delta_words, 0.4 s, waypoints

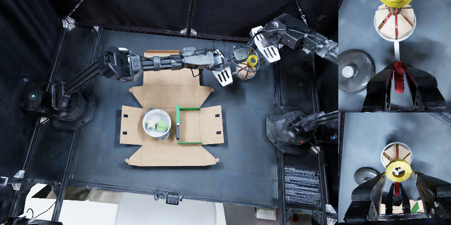R 356 768 461, 3 100 -1, 33 -2 -94, 50. L 260 842 429, 52 83 18, 32 0 -95, 18. Camera 897, 1 96 29, 100 -1 0

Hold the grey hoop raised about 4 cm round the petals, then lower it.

R left 3 down 1 near 1 close 41 L right 5 up 32 near 1 tipaway 1 tipright 3 close 18
